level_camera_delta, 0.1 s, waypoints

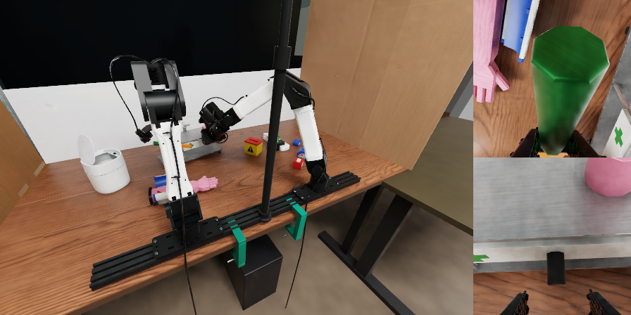R -141 396 827, -44 64 63, 82 1 57, 36. L -258 335 674, 15 98 10, -59 1 81, 15. Camera 528, 0 51 86, 100 0 0

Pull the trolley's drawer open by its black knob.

R485524521499499500501 L500501500500501500485
